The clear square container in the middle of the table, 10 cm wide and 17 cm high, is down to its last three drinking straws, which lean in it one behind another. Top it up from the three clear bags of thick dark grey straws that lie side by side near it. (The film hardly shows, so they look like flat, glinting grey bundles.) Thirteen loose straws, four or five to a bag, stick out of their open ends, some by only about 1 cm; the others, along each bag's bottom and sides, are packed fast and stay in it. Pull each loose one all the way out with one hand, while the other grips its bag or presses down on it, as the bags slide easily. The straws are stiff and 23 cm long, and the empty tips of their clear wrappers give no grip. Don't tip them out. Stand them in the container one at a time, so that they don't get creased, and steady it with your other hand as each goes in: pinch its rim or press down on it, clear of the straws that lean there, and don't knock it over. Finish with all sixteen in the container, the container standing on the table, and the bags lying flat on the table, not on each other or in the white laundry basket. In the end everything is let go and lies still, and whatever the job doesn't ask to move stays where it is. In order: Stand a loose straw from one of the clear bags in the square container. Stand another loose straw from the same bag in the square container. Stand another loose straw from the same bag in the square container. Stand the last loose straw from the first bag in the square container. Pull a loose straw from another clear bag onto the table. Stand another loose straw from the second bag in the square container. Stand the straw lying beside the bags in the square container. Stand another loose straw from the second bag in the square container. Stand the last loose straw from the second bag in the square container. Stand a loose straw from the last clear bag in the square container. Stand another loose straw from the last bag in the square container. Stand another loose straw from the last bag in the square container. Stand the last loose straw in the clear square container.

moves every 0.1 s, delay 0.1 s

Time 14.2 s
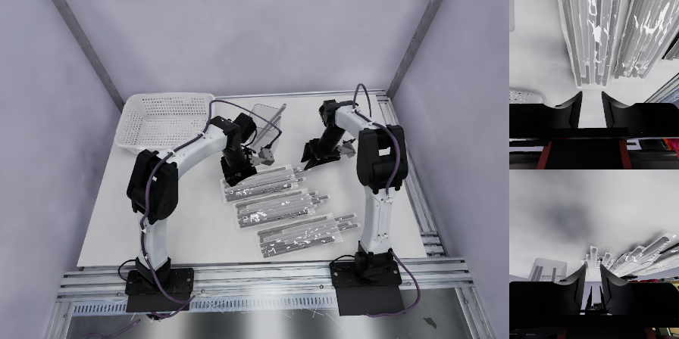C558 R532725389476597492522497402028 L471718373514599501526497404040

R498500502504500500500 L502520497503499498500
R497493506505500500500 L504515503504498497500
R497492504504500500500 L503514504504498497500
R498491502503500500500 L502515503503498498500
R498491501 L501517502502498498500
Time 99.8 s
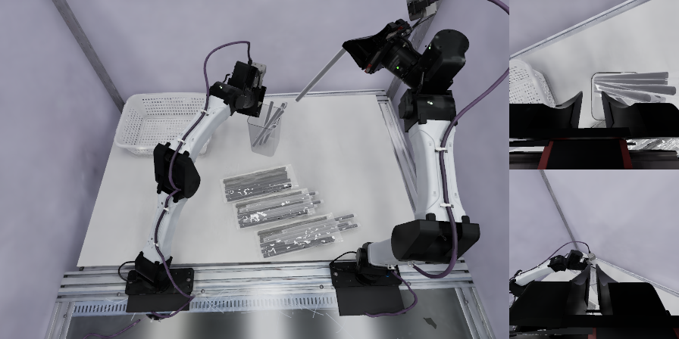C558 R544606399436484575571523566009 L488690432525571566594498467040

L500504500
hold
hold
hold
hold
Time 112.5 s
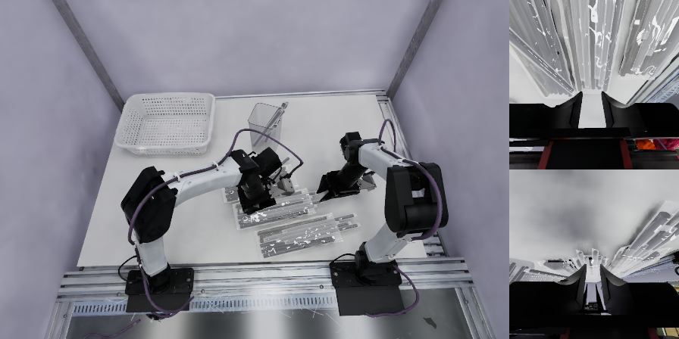C558 R541723359476597498520503402026 L486718350516599505526501403040

R500500497 L498500496
L497499498
L497499499
L497499500
hold
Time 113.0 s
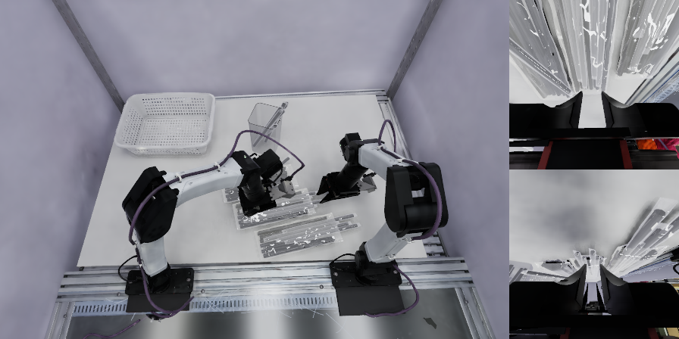C558 R541723358476597496519501402026 L486718349515599503524500403040

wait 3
R500504503502500500500 L501502502
R500508505 L502505503501500499500
R500513505 L503508503
R500517505502500500500 L503512503
R500518505 L502516503
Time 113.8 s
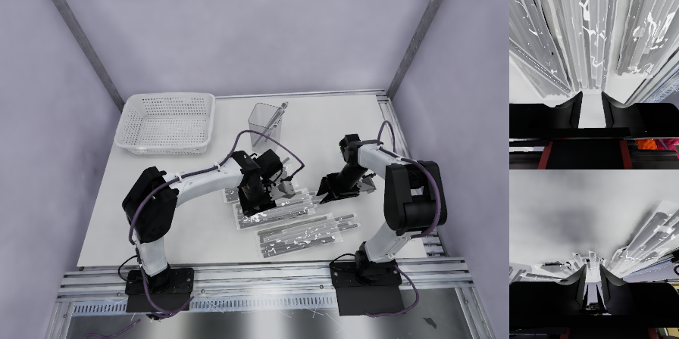C558 R541726358476597495519500402026 L486719349516599504524500403040

R500517505503500500500 L501519502
R500515504 L499518501
R500514502502500500500 L499516501500499500500
R500510502 L500512501
R500506503 L501509502
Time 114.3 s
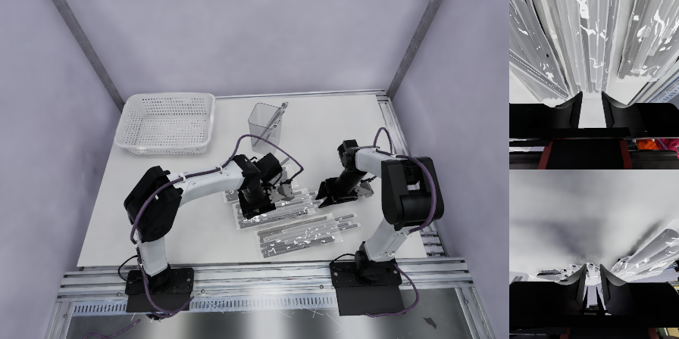C558 R541731357476597494519499402026 L485723348515599503524499403040

R500502504 L501508502
R500501504 L500507501
R500501503 L500507501
R500501503 L500507500
R500501502 L500506501
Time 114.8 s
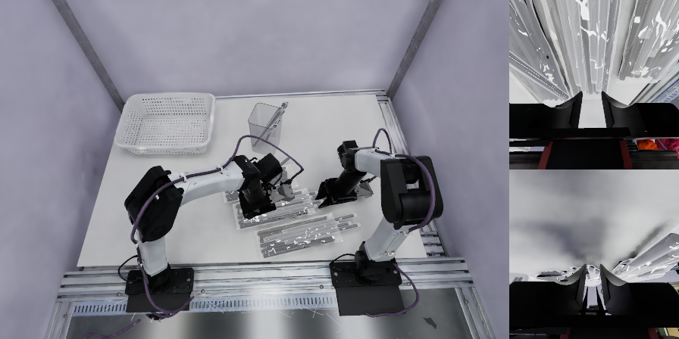C558 R541732358476597496519500402026 L485724349515599503524500403040

L500505501
L500504501
L500504501
L500504500
L500503500
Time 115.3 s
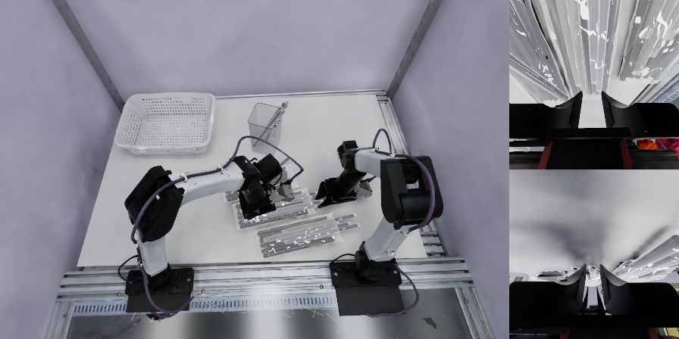C558 R541732358476597496519501402026 L485724349515599504524500403040

L500503500
L500503500
L500503500
L500503500
L500503500
L500503500
L500503500
R500500500500500500474 L500503500
R500500500500500500474 L500503500
R500500500500500500484 L500503500
R501500500500500500493 L500503500
R500500500500500500492 L500503500
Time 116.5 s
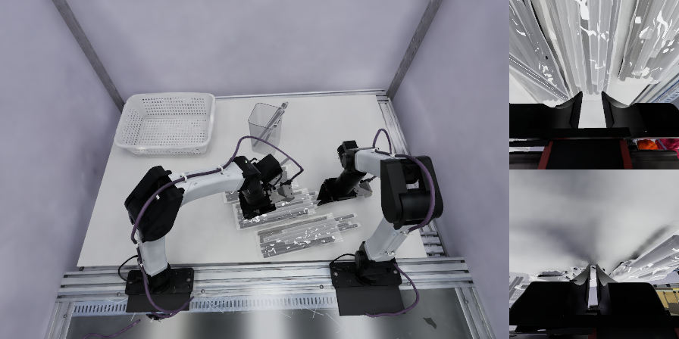C558 R541732358476597496519501402009 L485724349515599504524500403040

R500500500500500500492 L500503500
L500503500
L500503500
R507494501 L500503500
R515488503 L500503500
R539486508500500498492 L500503500
R560483514502499496492 L500503500
R576476520508496492492 L500503500
R581472517511493489492 L500503500
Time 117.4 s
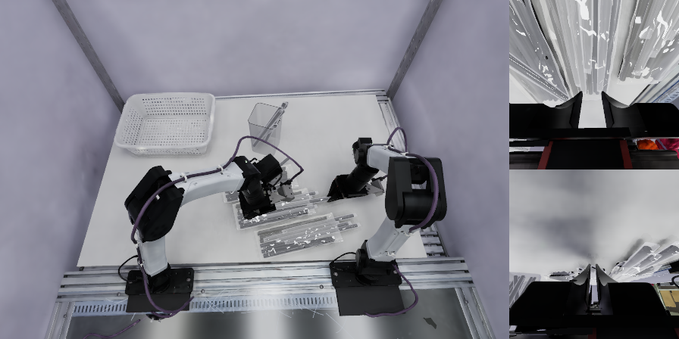C558 R556728363478597500512503401009 L485724349515599504524500403040

R574460512518489483492 L500503500
R568446511525486479492 L500503500
R553426513534483475492 L500503500
R542412516538482474492 L500503500
R520407519537479477492 L500501501
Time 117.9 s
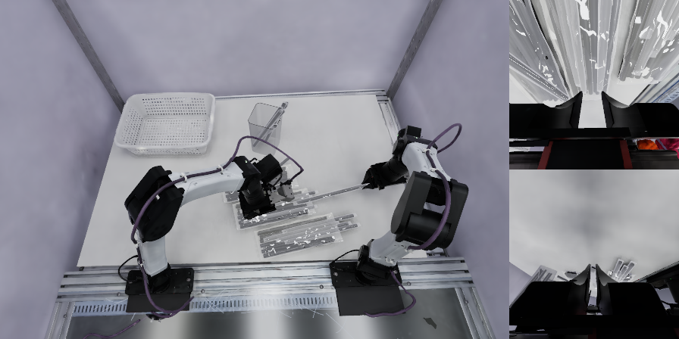C558 R580710366497596528523528407009 L485724349515599504524500403040

R504406520534477481492 L499499501
R491407521530475485492 L500491504501497498500
R483407521529474487492 L500482507503495497500
R476406522531472488492 L501458516507486491500
R472405522533471488492 L502433524512478486500
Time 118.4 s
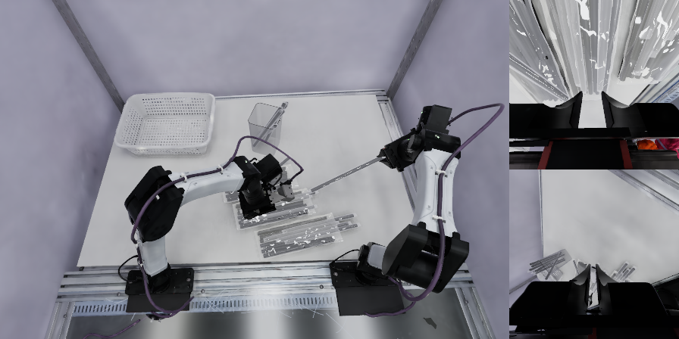C558 R579677373503578563550553432009 L485724349516599504526500403040

R468405524536470487492 L503405536517470480500
R465404527539469486492 L506382544522466476500
R462406531542468485492 L504379554524463474500
R462406535545467484492 L497387559522461476500
R461406536548467484492 L490407571520461478500
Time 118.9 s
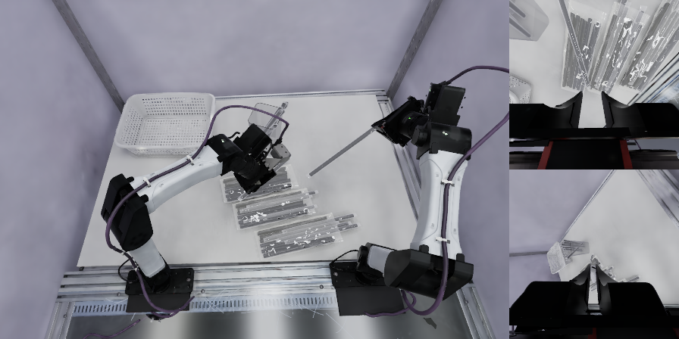C558 R568651381485551585572565474009 L489690366535587535560507420040

R460405537550467483492 L487420581519462479500
R459406537551467483492 L487439592518465480500
R458405536552467483492 L491453601518468481500
R458405532552468484492 L497468605517473482500
R458404528552469484492 L502473607517476483500
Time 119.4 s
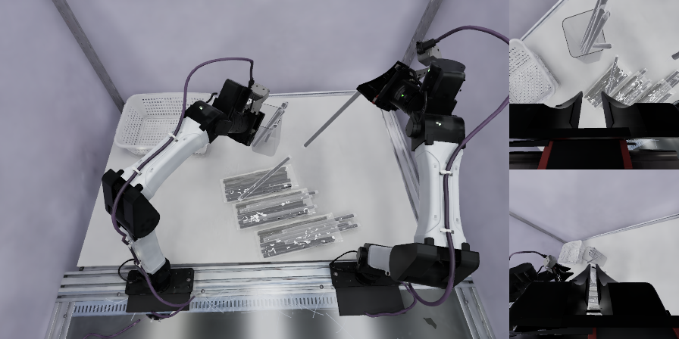C558 R553626396454510588577553534009 L484675404530571564589503455040

R465416518546474486492 L511485596514483487500
R472429509539480488492 L517495586511488490500
R482448499529487490492 L515496560508493493500
R488459494522492492492 L511493540506495495500
R492467493518495494492 L503482519506497496500
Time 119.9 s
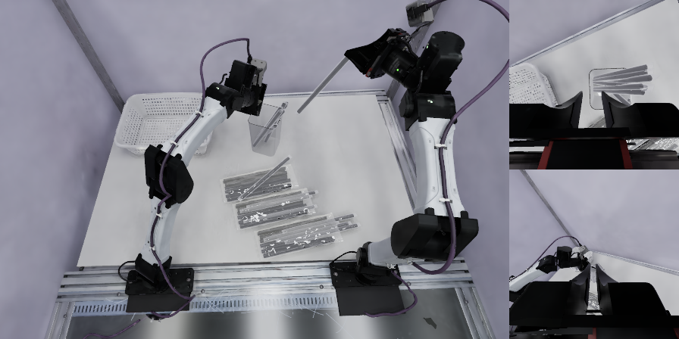C558 R547612402439491578572535560009 L490685431527566570594499465040

R494473494515497495492 L499470509506497496500
R495476495513497496492 L496467503506497496500
R495478495512498496492 L496467503506497496500
R496480496510498497492 L495471503505497497500
R497484497508499497492 L495471503505498497500
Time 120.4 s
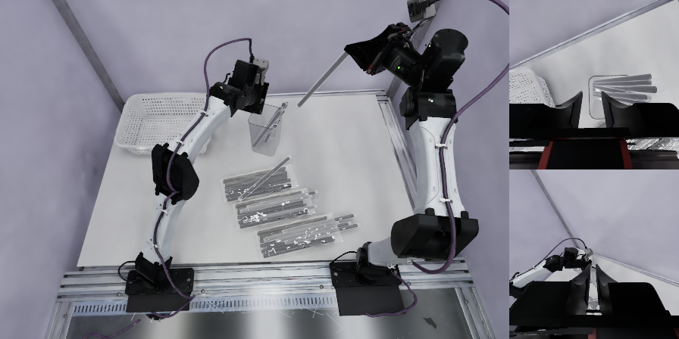C558 R545608401436487576571528564008 L491684432528564571594498465040

R499491499504500499492 L495477502504498498500
L495490501501498499500
R501504502 L496507499497498501500
R501505502 L497517498495499503500
R501505502 L498526499493499504500
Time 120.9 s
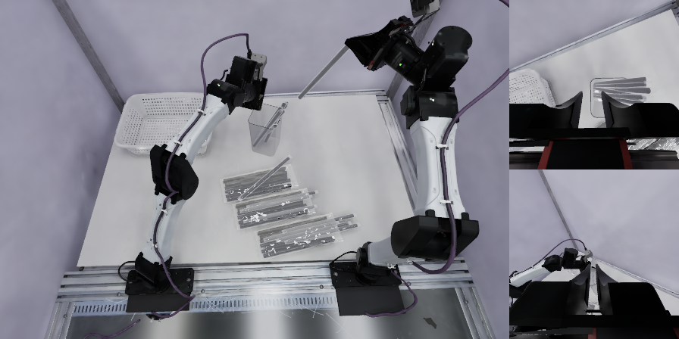C558 R545605400436483575571523566008 L490680433528563573594497466040

R501505502 L498536500491499504500
R501505501 L498537499490499504500
R500505501 L497533498491499504500
R500504501 L498519498494500502500
R500504501 L499509498497500501500
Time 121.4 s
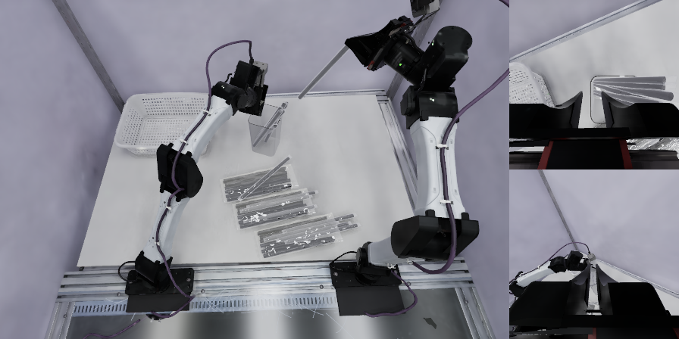C558 R545605400436483575571523566008 L489691433524570567595498468040

R500504501 L500504498
R500505501 L500503499
R500504501 L500503499
R500504501 L500503499
R500503501 L500503499
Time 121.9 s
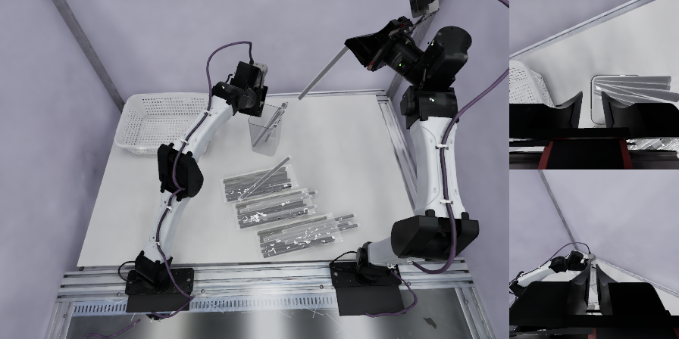C558 R545605400436484575571524566008 L489691433524570567595498468040

L500503499
L500502499
L500502499
L500502500
hold
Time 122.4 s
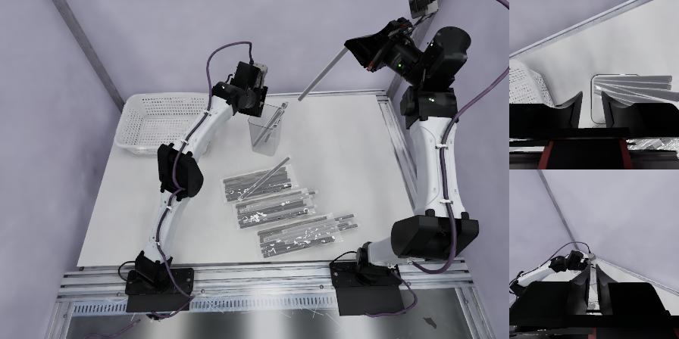C558 R545606400436484575571525566008 L489691433524571566595498468040

hold
hold
hold
hold
hold
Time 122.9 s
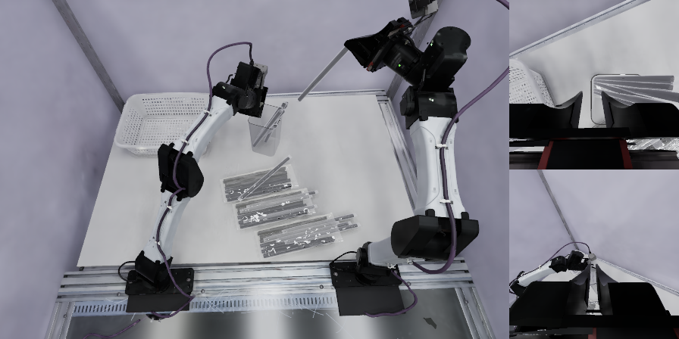C558 R545606400436484575571525566008 L489692433524571566595498468040

R493500505 L500500500500500500460
R486501510500500499493 L500500500500500500460
R467502524500500498493 L500500500500500500475
R453501536501501497493
R443498544503502495493
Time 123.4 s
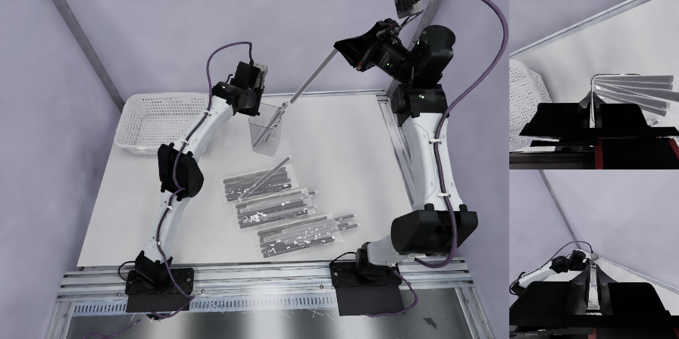C558 R535609406433487573568528568008 L489691433524571566595498468002

R442499547505504494493
R455516539505506492493 L500501500
R466532531505506491493 L500503500
R479548519504506491493 L500503500
R483555514505504491493 L501503500
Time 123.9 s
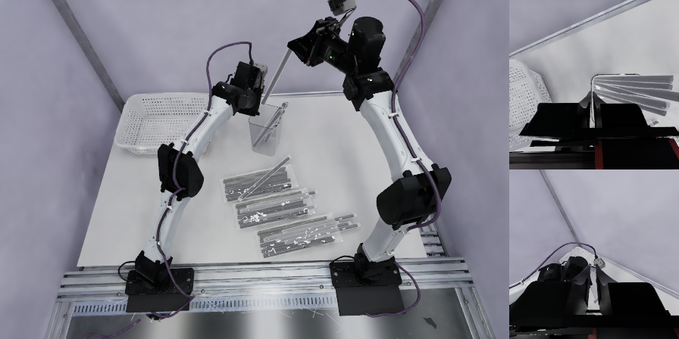C558 R511627420431498573570525567008 L489691433524571566595498468002

R485560512506502491493 L501503500
R485554509508501492493 L501503500
R484548509511501493493 L501503500
R483549511511500493493 L501503500
R482550512510500493493 L501502500
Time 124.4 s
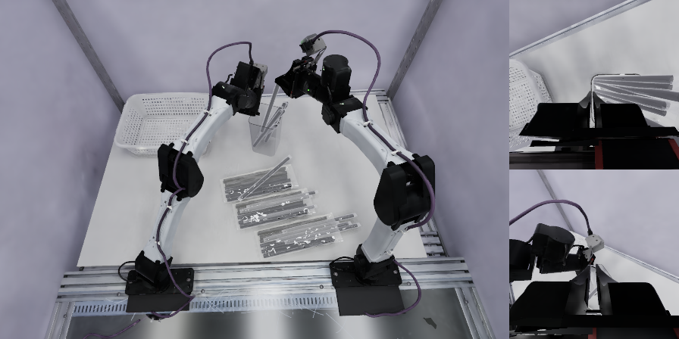C558 R504659421431509572572521566008 L489691433524571566595498468002

R482550513510500493493 L501503500
R487535511510500495492 L500503500
R490519509511500496493 L500503499
R496497508512501498492 L499503498
R500484507512501500492 L499503497
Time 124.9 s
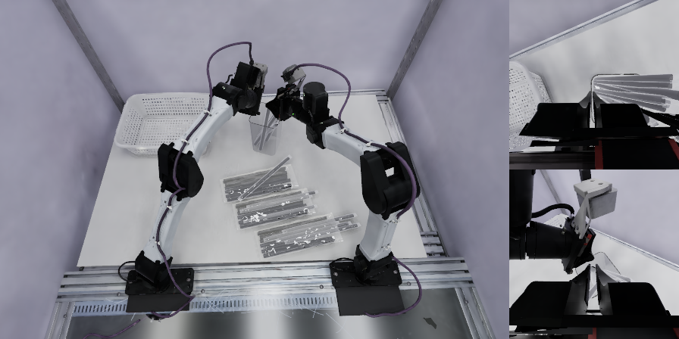C558 R499676423431513572573516567008 L490691434525570567595498468002

R501486505509500500492 L499503497
R501487504508500500492 L499503497
R501489504507500499492 L499502497
R501490504506500499492 L498503497
R501491503505500500492 L498503497
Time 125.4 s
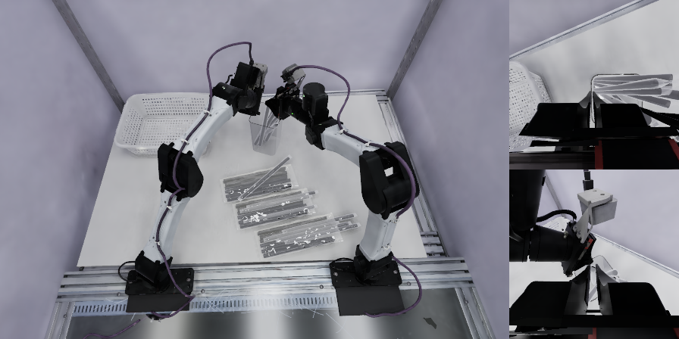C558 R499674424432510572573513567008 L490691434525570567595498468002

R501493502504500500492 L498502497
R500495502 L499503497
R500497501 L499502497
L498502497
L498502497
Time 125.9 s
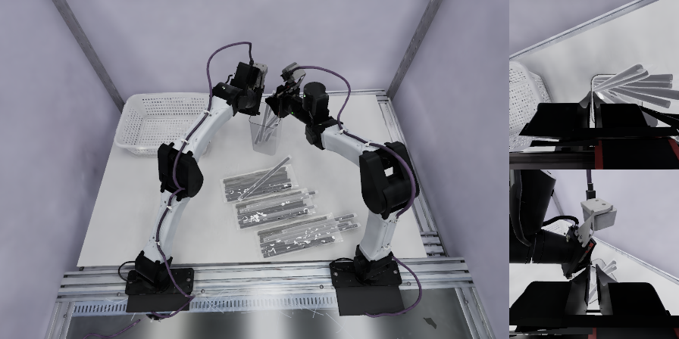C558 R499673424432507573573510568008 L490691434525570567595498468002

L498502497
L499502497
R500500500499500500514 L498502497
R500500500499500500514 L498502497
R500500500499500500513 L498502498
L498502497
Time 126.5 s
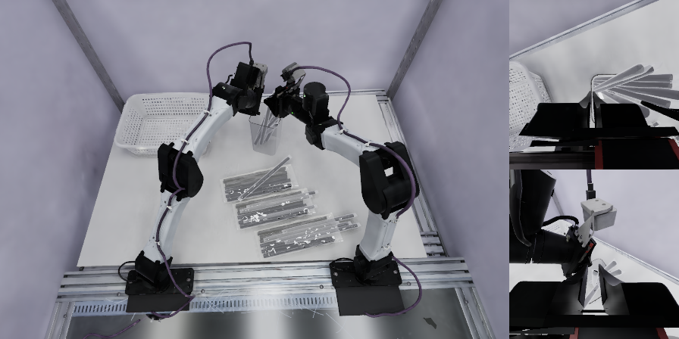C558 R499673424432507573573510568021 L490691434525570567595498468002

L498502498
L499502498
L499501498
L499501498
L499501499
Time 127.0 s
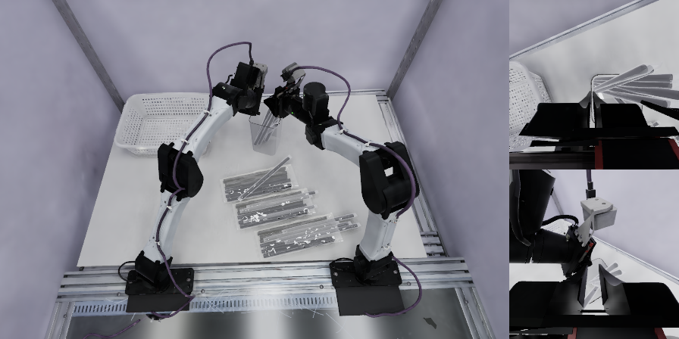C558 R499673424432508572573510568021 L490691434525570567595498468002

L499501499
R500498500
R499497501
R499497500
R500498500
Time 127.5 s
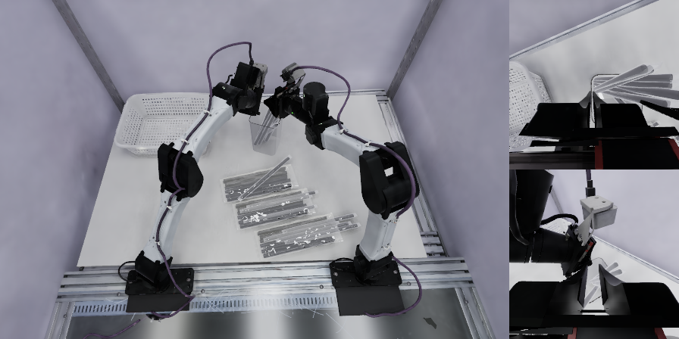C558 R499673424432508572573510568021 L489691434525570567595498468002

hold
hold
hold
R502493497500500500505 L500501500500500500538
R505486494500500500505 L500501500500500500538
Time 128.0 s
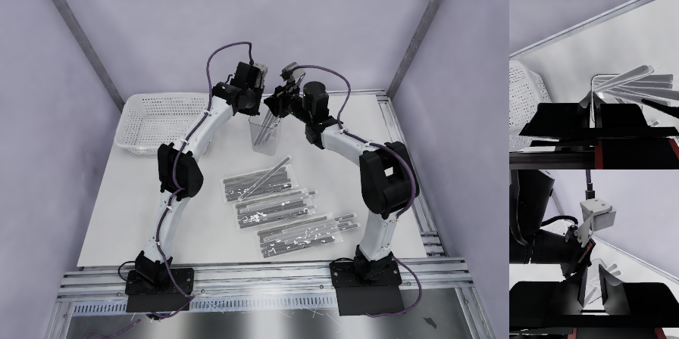C558 R499673424432508572573510568023 L489693432523572565595498468008

R514466484 L502498503502500499531
R521444475 L508488513507500496500
R534438464491505504500 L510486516509501495500
R545441458481509508500 L510485516509501495500
R549471456468513510500 L510485516509501495500
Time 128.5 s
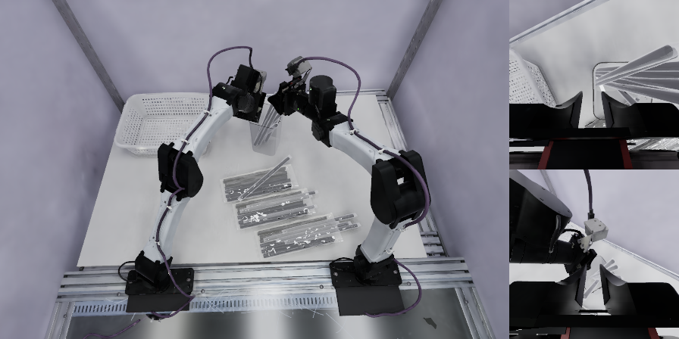C558 R506659417434512574575515564026 L487696429521577561595500468040

R549504457457515510500 L509487514508500495500
R543533460449515510500 L508488512507500496500
R539547460445516511500 L506491509505500497500
R532552459445517512500 L503494506503500498500
R525552459447517512500 L501496503
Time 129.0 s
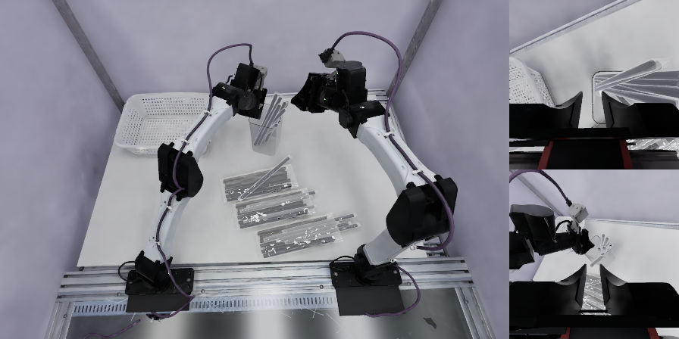C558 R523661405446542573581549532026 L488693432523572565595499468040

R515555461448516513500 L501497502
R509560465448516513500
R505567468448517514500
R504568469448517514500 L499501498
R497572477451517513500 L498503498
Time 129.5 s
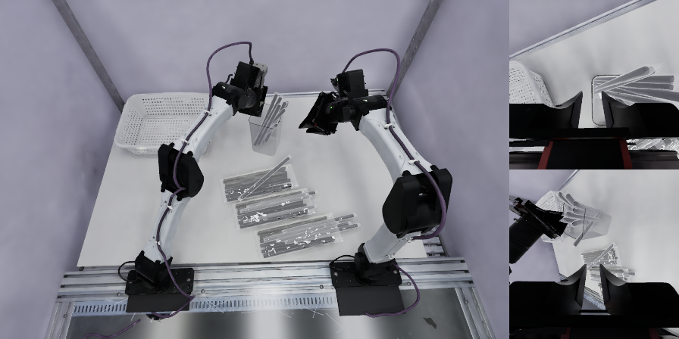C558 R527684395452574547574563476026 L489691434524570567595498468040

R491579483453517513500 L499503497
R483581493460514511500 L498503498
R479579499467512510500 L499503497
R480558502478508508500 L498503498
R482538504487506507500 L499503497
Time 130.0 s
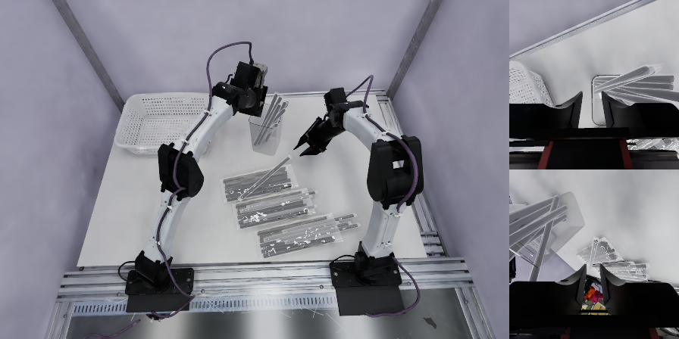C558 R524712396451585521563551442026 L489691434524570567595498468040

R486516500493503505500 L499503498
R490503498496501505500 L499502498
R493499496497501504500 L499502498
R495499495497500503500
R496500495497500503500
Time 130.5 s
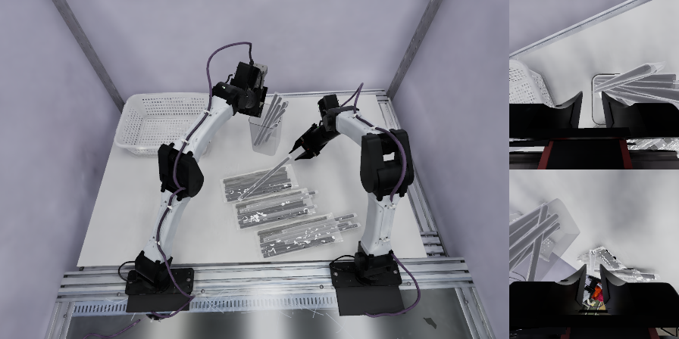C558 R521716397450584520560550438026 L489692433524571566595498468040

R496500494497500503500
R496500494497500503500
R497501495497500502500
R499502495
R500503496
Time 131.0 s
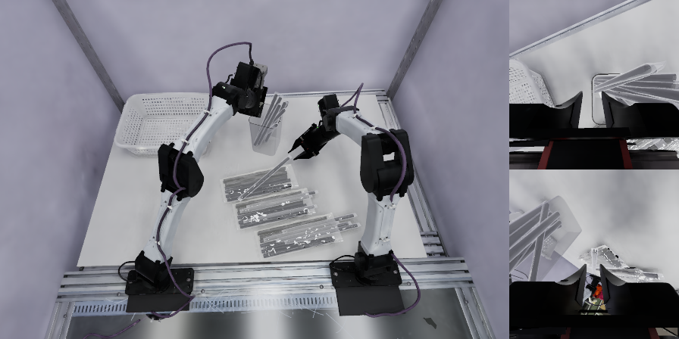C558 R520715397448583519559551437026 L489692433524571566595498468040

R500503496
R501503496
R501503496
R501503497
R501503497
R501503497
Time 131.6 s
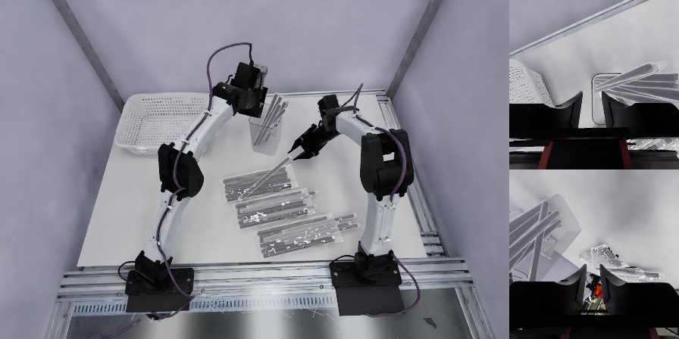C558 R520715397447583518559551437026 L489692433524571566595498468040

R501502498
hold
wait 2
R496504504502500500500
R493508506
R491513508
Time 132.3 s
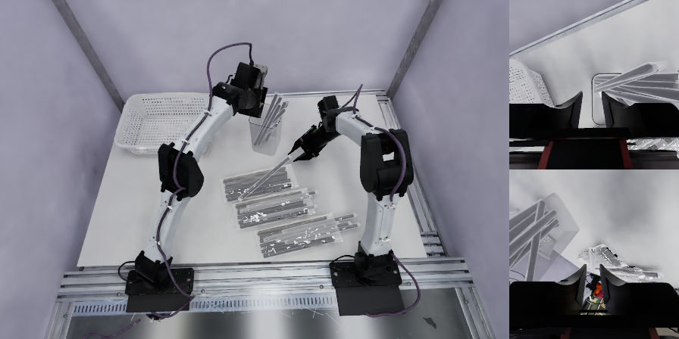C558 R519716396448583517559550436026 L489692433524571566595498468040

R491515510
R493515512
R494514513503501500500
R495513512503501499500
R495512511
